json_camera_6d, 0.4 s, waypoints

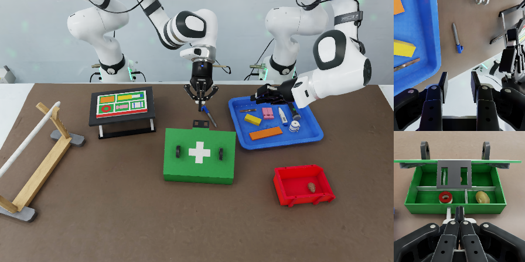R 11 -82 945, -6 100 -3, -100 -6 3, 0. L 212 -113 933, -69 12 71, -72 -25 -65, 34. Camera 847, 1 -60 -80
{"right": {"position": [0.011, -0.082, 0.945], "rotation": [-0.025, -0.030, -0.999, -0.998, -0.060, 0.026], "gripper": 0.000}, "left": {"position": [0.212, -0.113, 0.933], "rotation": [-0.103, 0.960, -0.261, -0.716, -0.254, -0.650], "gripper": 0.034}}

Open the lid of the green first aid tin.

{"right": {"position": [0.019, -0.079, 0.946], "rotation": [-0.034, -0.026, -0.999, -0.998, -0.053, 0.036], "gripper": 0.000}, "left": {"position": [0.212, -0.113, 0.933], "rotation": [-0.103, 0.960, -0.261, -0.716, -0.254, -0.650], "gripper": 0.034}}
